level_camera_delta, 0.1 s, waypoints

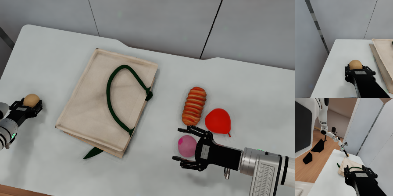R 79 645 117, -88 35 31, 19 -34 92, 62. L -394 885 303, 11 65 75, 99 -1 -13, 53. Camera 932, 0 94 34, 100 0 0

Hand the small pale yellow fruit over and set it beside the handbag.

R500500500500500500501 L497510502501498501461
